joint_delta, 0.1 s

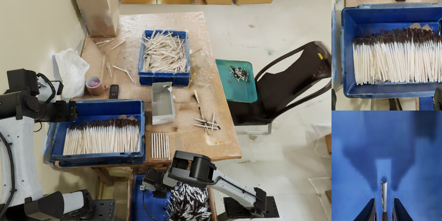R joints 72 151 70 4 -3 -13, 119 60 -176, 2 24 -97, 100 -9 -1, 19. L joints 13 76 98 -84 6 11, 270 376 355, 48 0 -88, 2 -100 1, 98. Camera -112 26 950, 55 -2 -84, -2 -100 1

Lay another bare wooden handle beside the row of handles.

R489427457464496493501
